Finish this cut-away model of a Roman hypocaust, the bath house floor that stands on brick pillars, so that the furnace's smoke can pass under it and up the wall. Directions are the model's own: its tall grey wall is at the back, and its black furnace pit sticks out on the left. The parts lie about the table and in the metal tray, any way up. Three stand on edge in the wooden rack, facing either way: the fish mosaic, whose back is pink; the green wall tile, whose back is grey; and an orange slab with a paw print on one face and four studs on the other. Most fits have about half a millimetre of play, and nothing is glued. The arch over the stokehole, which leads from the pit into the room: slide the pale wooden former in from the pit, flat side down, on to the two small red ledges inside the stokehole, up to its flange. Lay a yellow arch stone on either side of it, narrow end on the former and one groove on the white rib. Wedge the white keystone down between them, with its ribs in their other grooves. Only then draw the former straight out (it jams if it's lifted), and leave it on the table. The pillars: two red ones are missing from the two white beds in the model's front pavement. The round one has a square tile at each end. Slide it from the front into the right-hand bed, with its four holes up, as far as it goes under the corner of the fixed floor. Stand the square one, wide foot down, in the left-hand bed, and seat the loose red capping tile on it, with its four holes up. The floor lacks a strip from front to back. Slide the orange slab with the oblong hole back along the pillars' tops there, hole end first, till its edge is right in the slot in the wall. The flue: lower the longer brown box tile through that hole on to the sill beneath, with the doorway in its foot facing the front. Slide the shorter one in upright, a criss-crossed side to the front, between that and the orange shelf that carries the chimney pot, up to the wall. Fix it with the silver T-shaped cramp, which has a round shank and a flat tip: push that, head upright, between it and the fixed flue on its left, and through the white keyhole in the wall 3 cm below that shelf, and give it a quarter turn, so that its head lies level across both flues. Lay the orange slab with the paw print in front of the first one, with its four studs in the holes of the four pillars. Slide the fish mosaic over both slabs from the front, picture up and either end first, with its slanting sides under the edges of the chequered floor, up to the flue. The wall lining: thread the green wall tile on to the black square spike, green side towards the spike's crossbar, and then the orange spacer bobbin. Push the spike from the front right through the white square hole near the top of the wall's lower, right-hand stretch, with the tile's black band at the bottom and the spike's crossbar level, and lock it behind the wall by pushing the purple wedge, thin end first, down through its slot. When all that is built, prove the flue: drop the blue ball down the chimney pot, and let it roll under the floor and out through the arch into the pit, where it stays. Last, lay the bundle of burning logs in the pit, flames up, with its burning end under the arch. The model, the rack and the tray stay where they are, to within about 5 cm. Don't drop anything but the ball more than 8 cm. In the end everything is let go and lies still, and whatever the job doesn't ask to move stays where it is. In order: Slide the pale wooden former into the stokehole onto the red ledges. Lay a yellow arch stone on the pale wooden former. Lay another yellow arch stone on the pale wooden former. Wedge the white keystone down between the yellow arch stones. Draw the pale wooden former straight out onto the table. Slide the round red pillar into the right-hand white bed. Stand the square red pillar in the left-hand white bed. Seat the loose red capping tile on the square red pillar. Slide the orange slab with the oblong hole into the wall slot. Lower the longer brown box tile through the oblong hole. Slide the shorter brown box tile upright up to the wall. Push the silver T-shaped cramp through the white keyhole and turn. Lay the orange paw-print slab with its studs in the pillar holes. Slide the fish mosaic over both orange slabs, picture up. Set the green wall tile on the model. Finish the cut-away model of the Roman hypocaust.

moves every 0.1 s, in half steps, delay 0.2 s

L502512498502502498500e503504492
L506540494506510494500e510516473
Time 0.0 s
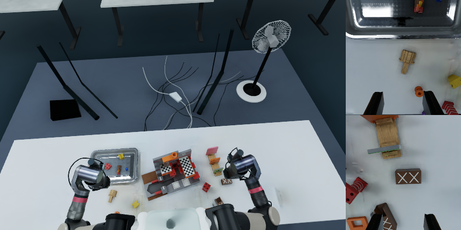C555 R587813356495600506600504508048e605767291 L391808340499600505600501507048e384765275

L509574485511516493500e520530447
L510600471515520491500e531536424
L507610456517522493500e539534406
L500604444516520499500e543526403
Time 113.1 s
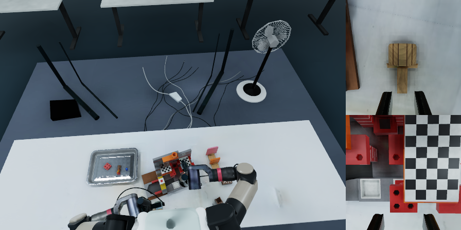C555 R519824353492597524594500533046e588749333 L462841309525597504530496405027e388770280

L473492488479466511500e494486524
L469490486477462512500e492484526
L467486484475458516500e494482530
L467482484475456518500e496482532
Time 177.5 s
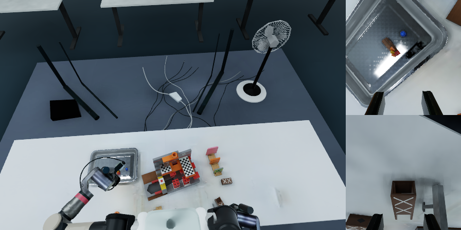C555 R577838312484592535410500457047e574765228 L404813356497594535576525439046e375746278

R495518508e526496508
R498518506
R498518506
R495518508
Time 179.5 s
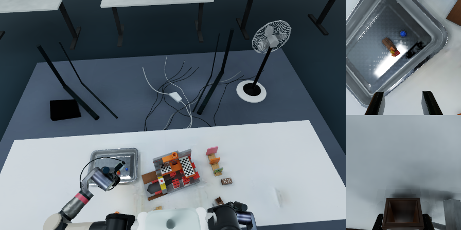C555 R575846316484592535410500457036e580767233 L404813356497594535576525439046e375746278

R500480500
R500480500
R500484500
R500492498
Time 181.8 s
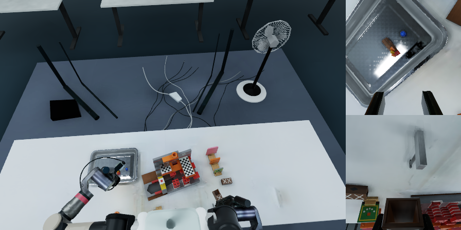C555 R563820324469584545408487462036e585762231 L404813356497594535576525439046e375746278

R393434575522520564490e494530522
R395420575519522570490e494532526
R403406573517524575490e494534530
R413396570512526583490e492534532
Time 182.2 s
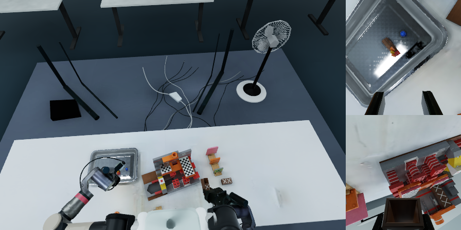C555 R542807339445556562418451471036e584767236 L404813356497594535576525439046e375746278

R427392567506526589490e492536533
R443394564500526590490e489536537
R462400559494526592490e489534537
R476414556485524593490e489532539
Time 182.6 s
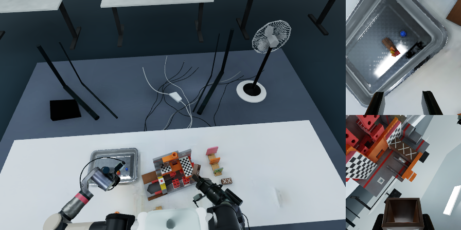C555 R527785353437514576458411481036e582774242 L404813356497594535576525439046e375746278

R488434553479522595490e487532541
R495454550473522592490e487530541
R497482546466520588490e487528541
R493504542462516582490e483526539
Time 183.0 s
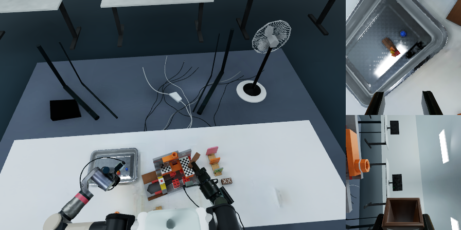C555 R524771364453487587523403498036e580780250 L404813356497594535576525439046e375746278

R490522535459514577490e483524539
R480540527457512571490e485522539
R469554518455508563490e485520539
R461564509452506557490e485518537
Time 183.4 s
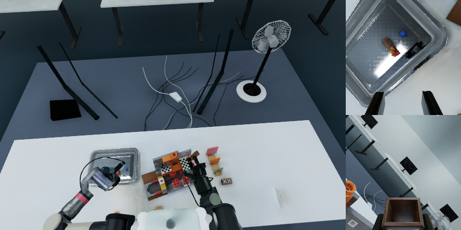C555 R523775371470493595573434518036e578785258 L404813356497594535576525439046e375746278

R456566501452506549490e486516535
R452566493455504541490e488514533
R451562485460502533490e488510529
R455556481464502528490e490508525
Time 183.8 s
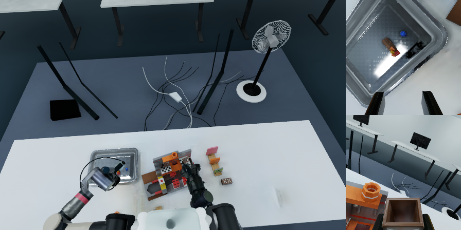C555 R515790372474516595592473530036e575788264 L404813356497594535576525439046e375746278

R459548479468502522490e490508521
R467540480473500514490e493506518
R475528484481500509490e493504512
R485514491490500505490e495502508
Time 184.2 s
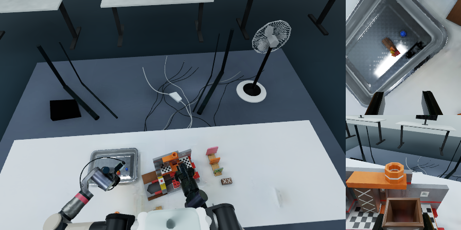C555 R507800367471534589595496532036e573789269 L404813356497594535576525439046e375746278

R492504497e498502504
hold
hold
hold
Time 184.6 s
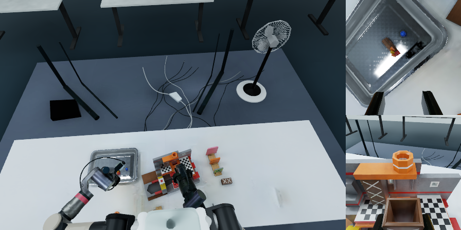C555 R505802366470537588595500532036e572790270 L404813356497594535576525439046e375746278

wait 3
R495512516e491504509
R483532547e476510532
R480536555e471512538
R490516531e484506521
R497504508
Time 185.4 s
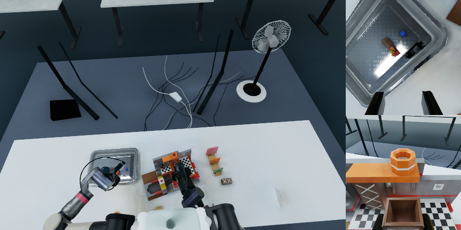C555 R503807373470537588595499532036e570791273 L404813356497594535576525439046e375746278

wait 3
R498500502
R498502504
R498502504
R498502504500498502490
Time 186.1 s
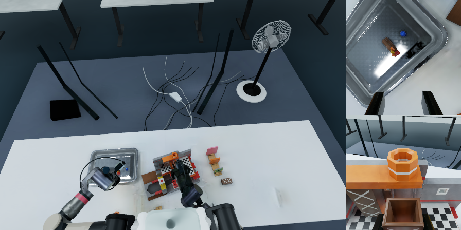C555 R502808374470537588595500532036e569792276 L404813356497594535576525439046e375746278

R498502504e511498515
R500504506e511498515
R498504504
R500502502
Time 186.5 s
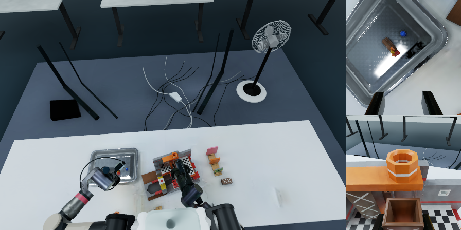C555 R502808375469537588594501533036e569791277 L404813356497594535576525439046e375746278

R500502502
R498502504
R498502506
R498500506
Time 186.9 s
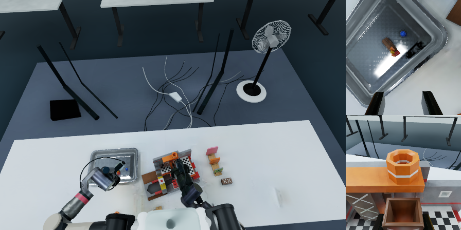C555 R502808376469537588594500533036e569791278 L404813356497594535576525439046e375746278

R500500504
R500502504
R500502506
R498500506
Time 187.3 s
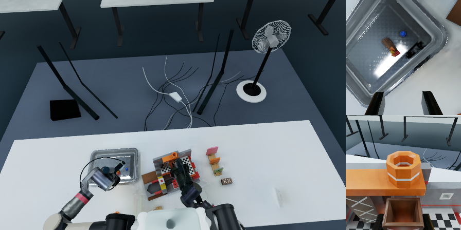C555 R501808377469537588594500533036e569791279 L404813356497594535576525439046e375746278

R498500504
R500502504
R500500504
R500500504
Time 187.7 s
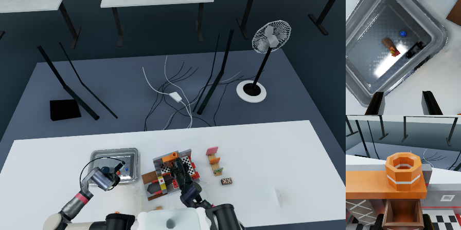C555 R501808378469537588594500533036e569792280 L404813356497594535576525439046e375746278

R498500504
R498502506
R498500506
R500500504
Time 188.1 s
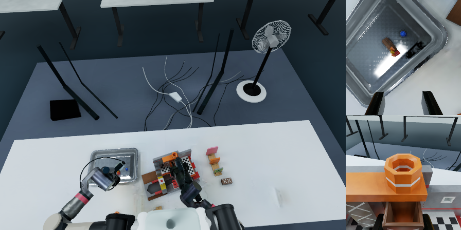C555 R501808379469537588594501533036e568792281 L404813356497594535576525439046e375746278

R500500504
R500502506
R500502506
R500500504
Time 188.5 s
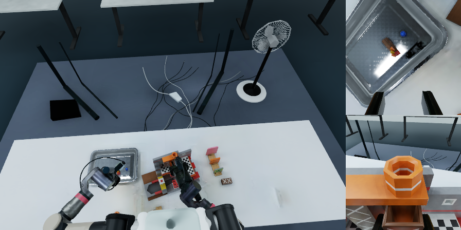C555 R500808380469537588594501533036e568792282 L404813356497594535576525439046e375746278

R498500504
R498500504
R498500504
R500500506
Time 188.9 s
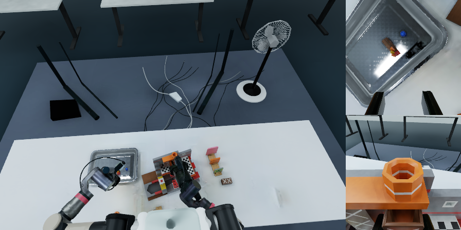C555 R500808380469537588594501533036e568792283 L404813356497594535576525439046e375746278

R500502506
R500502504
R498500504
R498500506
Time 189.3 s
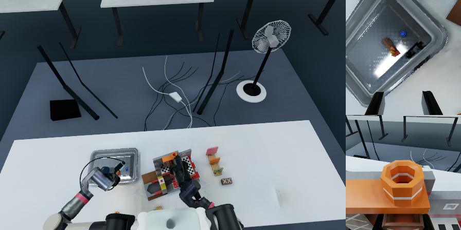C555 R500808381469537588594500533036e567792284 L404813356497594535576525439046e375746278

R500500506
hold
R498500504
R498502504
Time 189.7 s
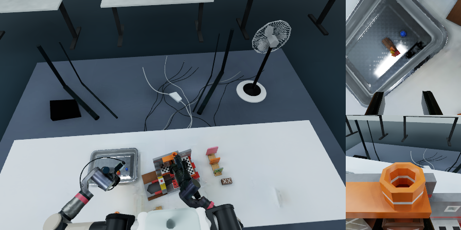C555 R500808382469537588594501533036e567792284 L404813356497594535576525439046e375746278

R498500506
R500500506
R500500506
R500502504
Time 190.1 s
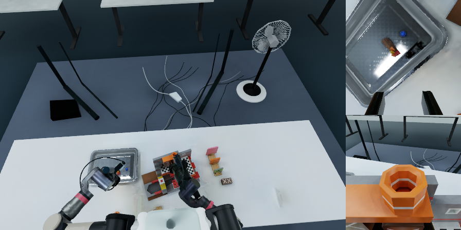C555 R499808383469537588594501533036e566792285 L404813356497594535576525439046e375746278

R498500504
R498500504
R498500506
R498500504e505498510
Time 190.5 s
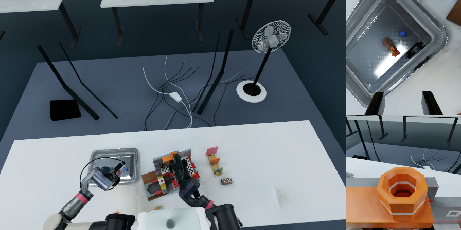C555 R499808384469537588594500533036e566792286 L404813356497594535576525439046e375746278

R500500500
hold
hold
hold
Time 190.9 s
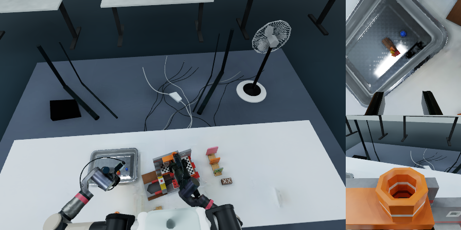C555 R499808384469537588594501533036e567792287 L404813356497594535576525439046e375746278

R500502500
R500504500
R500506500
R500508500
R500508500
R500506500
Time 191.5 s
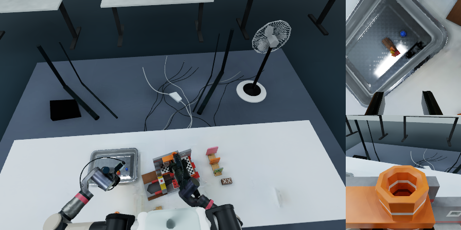C555 R499809384469537588594500533036e567792287 L404813356497594535576525439046e375746278

R498508500
R498512500
R500514500
R500514500
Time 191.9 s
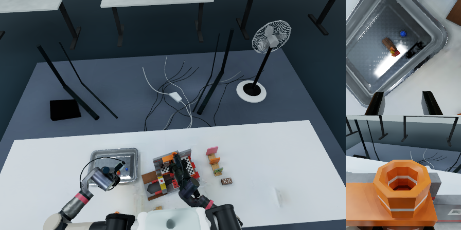C555 R499811384469537588594500533036e567792286 L404813356497594535576525439046e375746278

R500514500
R500514500
R500514500
R500512500
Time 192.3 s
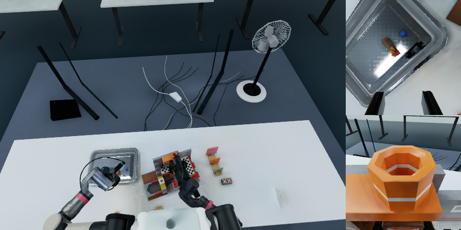C555 R499814384469537588594500533036e566792286 L404813356497594535576525439046e375746278

R500512500
R500512500
R500510500
R500508500
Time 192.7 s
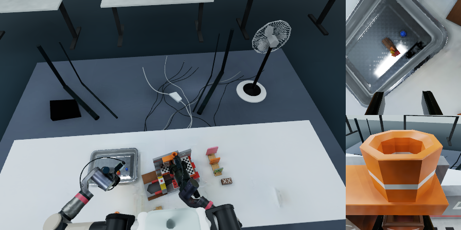C555 R499816384469537588594500533036e565792285 L404813356497594535576525439046e375746278

R500508500
R500508500e489502489
R500508500e489502489
R500506500
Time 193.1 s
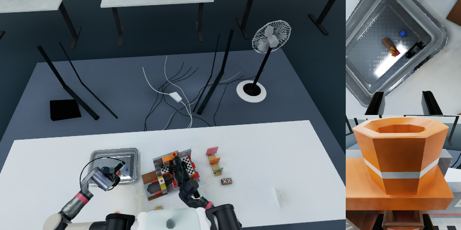C555 R499817384469537588594500533036e565792284 L404813356497594535576525439046e375746278

R500506500
R500506500
R500506500
R500506498
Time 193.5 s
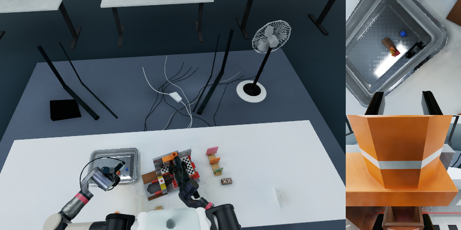C555 R499818384469537588594500533036e564793283 L404813356497594535576525439046e375746278

R500508498
R500508500
R500508500
R500506500
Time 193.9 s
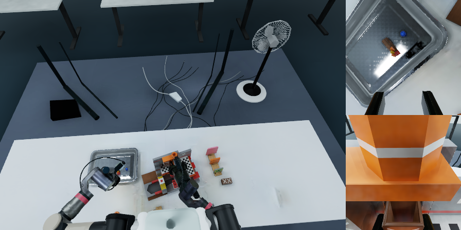C555 R499819384469537588594500533036e563793283 L404813356497594535576525439046e375746278

R500506500
R500504498
hold
hold
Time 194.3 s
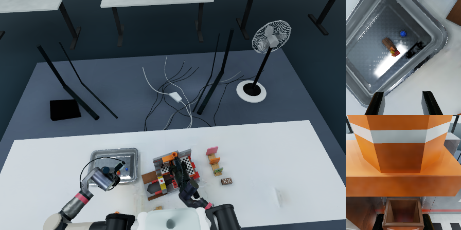C555 R499820384469537588594500533036e563793283 L404813356497594535576525439046e375746278

hold
hold
R500500500500500500514
R500500500500500500506
R500500500500500500505
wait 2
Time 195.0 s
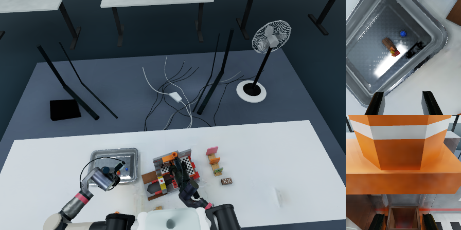C555 R499820384469537588594500533042e563793282 L404813356497594535576525439046e375746278

hold
R507494482e509498485
R522478441e530494448
R532466408e546486419
R528472420e539484431
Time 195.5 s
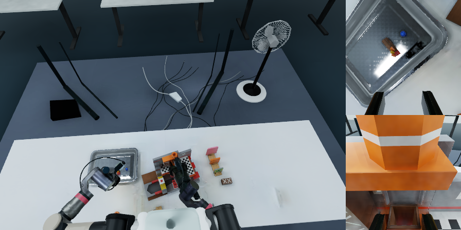C555 R501817379469536588594501533042e565792279 L404813356497594535576525439046e375746278

R515488461e518492465
R505500490
hold
hold
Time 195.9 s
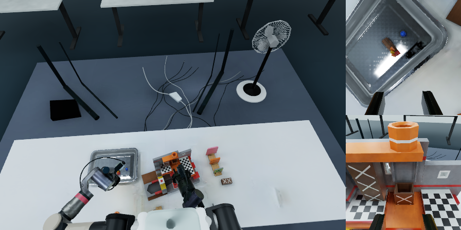C555 R504814369469537588594500533042e570790270 L404813356497594535576525439046e375746278

hold
R500498502502498498500e504500502
R500490506511492491500e512498507
R497478512521484481500e521496514
R491468513530474472500e531492522
R485460513539466463500e538490531
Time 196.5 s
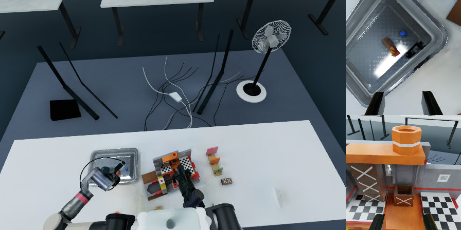C555 R504812370466532588592492538042e573790271 L404813356497594535576525439046e375746278

R483454511547462453500e546486537
R477454506556456448500e551480544
R474456496562450440500e557474548
R473464486569446435500e559466552
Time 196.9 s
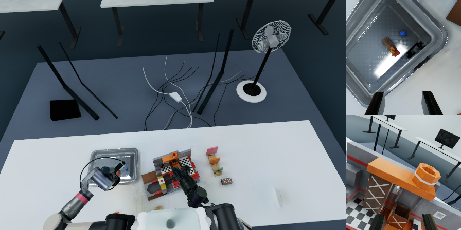C555 R500802372449516585569449551042e581787278 L404813356497594535576525439046e375746278

R474472474573440431500e560460554
R482490465577438425500e560450556
R495506458580436423500e560442556
R509528451580432419500e558434556
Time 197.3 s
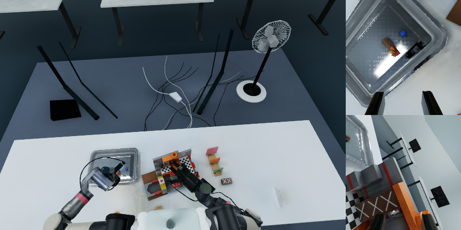C555 R495796367423508563512405527042e593778288 L404813356497594535576525439046e375746278

R531542452576430421500e556426556
R559556458574428421500e551422552
R587564466570426421500e545418545
R612566478564426422500e539414539
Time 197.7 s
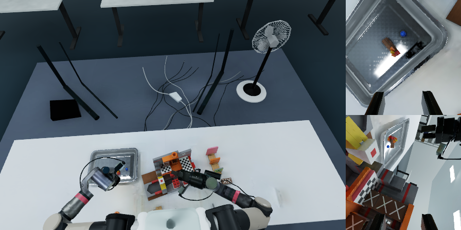C555 R500805356410532528459417463042e604765298 L404813356497594535576525439046e375746278

R637560490558428422500e534412532
R656548501549430423500e530412524
R668532510539434427500e525414520
R673514516531440430500e519418513
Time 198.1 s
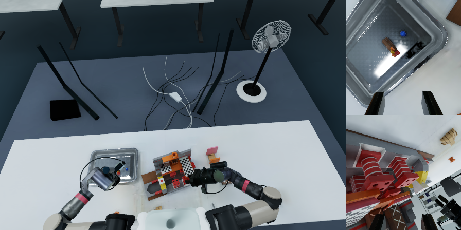C555 R527818352431572505461470413042e611748305 L404813356497594535576525439046e375746278

R673496520525446436500e516422507
R665480522516452441500e512428503
R649470520510462447500e506438500
R627464519507470454500e504448498
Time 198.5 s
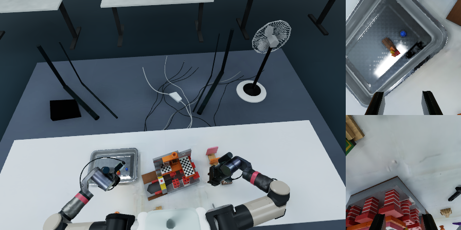C555 R562818355471596500494498400042e615733307 L404813356497594535576525439046e375746278

R601464513505476464500e502458496
R574470509502484474500e502470496
R542480507501492484500e500482498
R516490505500496494500e500492500
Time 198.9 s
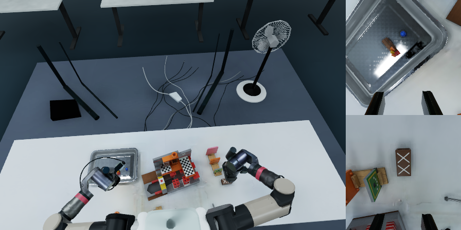C555 R584812357498600500512500401042e616724307 L404813356497594535576525439046e375746278

R504498500
hold
hold
hold
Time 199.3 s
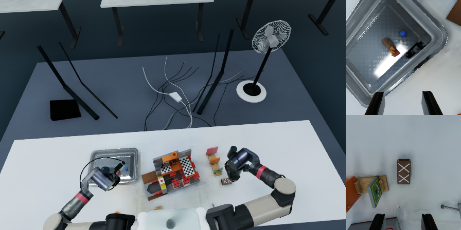C555 R585811358500600500514500401042e615724307 L404813356497594535576525439046e375746278

R504532506502502500500e498520504
R505608510502504502500e489572515
R498668498498502502500e479612521
R491648483496498500500e477598516
R491570487e488546505
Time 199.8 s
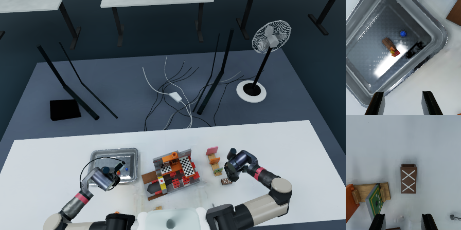C555 R587830360500600501513501401042e614731308 L404813356497594535576525439046e375746278

R498516498
hold
hold
hold
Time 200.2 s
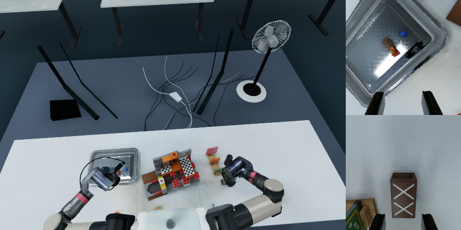C555 R586838358500600500514500401042e612741310 L404813356497594535576525439046e375746278

hold
R498508500500500500506
R500516500500500500506
R500520498
R500520498
R500520498
